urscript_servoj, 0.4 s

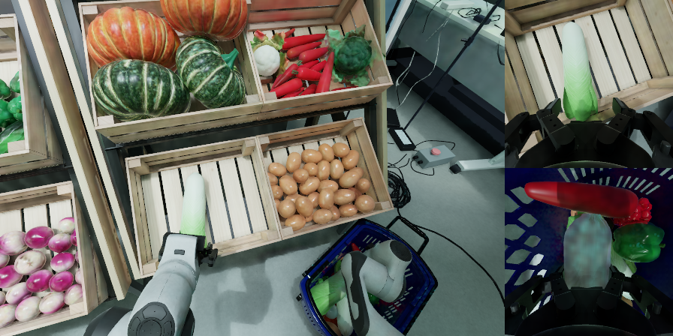R joints -1 32 -4 -84 10 115 -21, 701 -271 213, -1 11 -99, -53 -84 -9, 62. L joints 34 -40 -25 -127 -9 131 -47, 496 286 572, 61 25 -75, 27 -96 -10, 85. Camera 322 66 1246, 59 18 -79, 33 -94 3
servoj([-0.0091, 0.5571, -0.0744, -1.4711, 0.1698, 2.0002, -0.3724]) # right
rq_move(70) # right
servoj([0.5962, -0.7007, -0.4383, -2.2252, -0.1521, 2.2819, -0.8233]) # left
rq_move(0) # left

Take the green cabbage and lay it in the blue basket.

servoj([0.0058, 0.5953, -0.0861, -1.4575, 0.1257, 2.0200, -0.3671]) # right
rq_move(189) # right
servoj([0.6615, -0.6931, -0.4823, -2.2301, -0.1086, 2.3138, -0.8932]) # left
